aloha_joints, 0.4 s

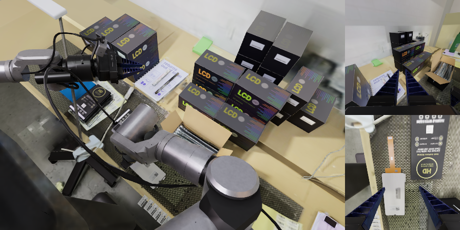R joints -77 -37 87 -110 114 -66 96, 264 -8 41, -1 21 -98, 100 -2 -1, 96. L joints -11 64 -26 -115 -17 -1 19, 467 145 240, 76 -64 -12, -64 -77 0, 19. Camera 176 -238 749, 37 30 -88, 63 -78 0
[-0.185, 1.109, -0.459, -2.008, -0.293, -0.015, 0.336, 0.19, -1.348, -0.644, 1.511, -1.921, 1.985, -1.150, 1.676, 0.93]

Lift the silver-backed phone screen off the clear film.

[-0.185, 1.109, -0.459, -2.008, -0.293, -0.015, 0.336, 0.20, -1.413, -0.717, 1.623, -2.108, 2.020, -1.226, 1.840, 0.94]
